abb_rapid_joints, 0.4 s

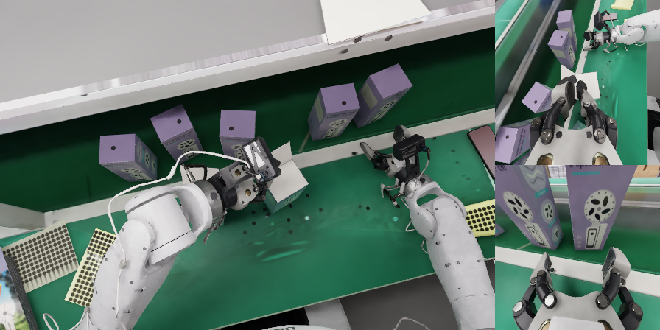R joints -99 -58 97 -79 -65 -23 -14, 451 -403 55, 96 21 -18, 21 -98 -1, 100. L joints 62 -75 -56 -117 53 -29 -59, 376 -80 270, 29 -83 -47, -96 -26 -12, 0. Camera 234 3 921, 24 -6 -97, -22 -97 0
T_ROB_R: MoveAbsJ [-98.7,-58.1,96.9,-79.2,-65.1,-22.6,-13.6], vmax, fine, tool0;
T_ROB_R: g_MoveTo 99.9;
T_ROB_L: MoveAbsJ [61.7,-74.8,-55.6,-116.6,52.6,-29.0,-59.4], vmax, fine, tool0;
T_ROB_L: g_MoveTo 0.0;

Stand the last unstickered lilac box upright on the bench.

T_ROB_R: MoveAbsJ [-95.9,-57.1,96.8,-75.6,-65.2,-23.7,-14.6], vmax, fine, tool0;
T_ROB_R: g_MoveTo 100.2;
